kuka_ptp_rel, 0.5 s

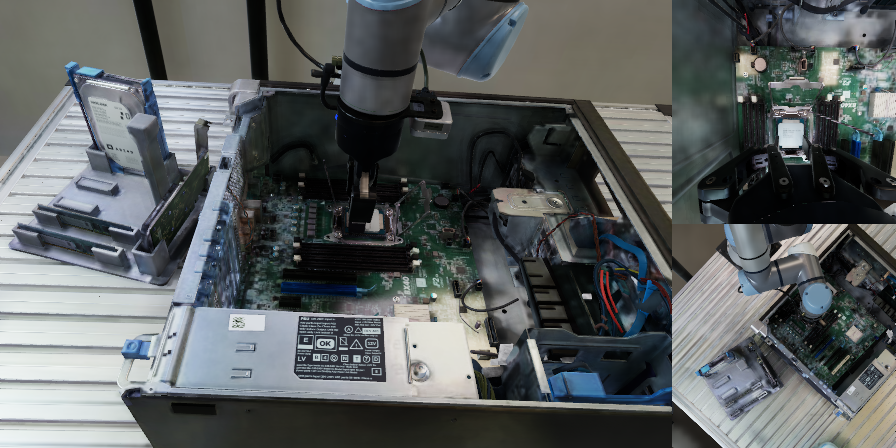R joints 58 -100 149 -141 -91 60, 312 -44 40, 0 0 -100, 100 -4 0, 41. Camera 762 -104 473, -70 5 -71, 2 100 6

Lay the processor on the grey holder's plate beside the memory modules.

PTP_REL {A1 0.00, A2 -2.89, A3 -1.29, A4 4.16, A5 0.00, A6 0.00}
GRIP(35.0)
